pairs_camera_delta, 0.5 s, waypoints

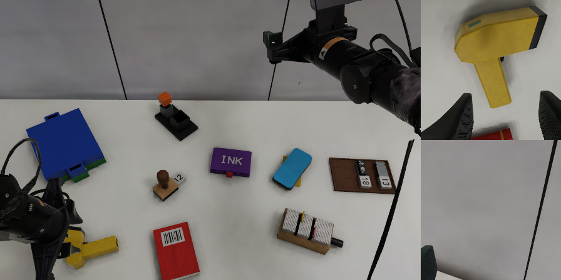R 158 -208 649, -29 -53 80, 95 -27 16, 100. L -249 173 613, 15 45 88, -10 -88 46, 45. Camera 688, 0 -59 -80

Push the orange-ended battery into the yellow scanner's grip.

R: position x=-69 y=+1 z=+53 rotation rx=+3.3 ry=-5.3 rz=-4.7 | L: position x=+10 y=+21 z=+30 rotation rx=-8.0 ry=-5.4 rz=-11.4 grip=-1
